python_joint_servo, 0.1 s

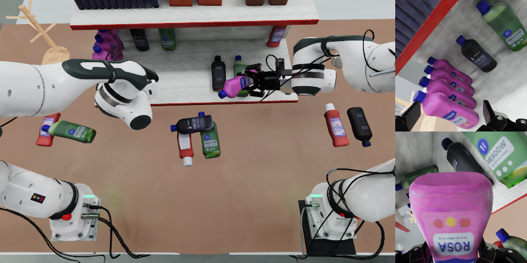R joints 29 7 -3 -141 116 136 -32, 469 -163 187, 29 84 -46, -54 -25 -80, 64. L joints -19 1 -24 -145 101 122 -95, 512 309 231, 88 31 -37, -4 -71 -70, 88. Camera -94 15 1044, 36 0 -93, 0 -100 0
right.servo_j([0.511, 0.116, -0.052, -2.453, 2.028, 2.370, -0.555])
right.gripper.move(0.064)
left.servo_j([-0.337, 0.013, -0.411, -2.530, 1.767, 2.134, -1.658])
left.gripper.move(0.088)

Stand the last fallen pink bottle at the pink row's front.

right.servo_j([0.539, 0.211, -0.025, -2.355, 2.182, 2.346, -0.666])
right.gripper.move(0.024)
left.servo_j([-0.422, 0.130, -0.480, -2.454, 1.681, 1.939, -1.466])
left.gripper.move(0.089)
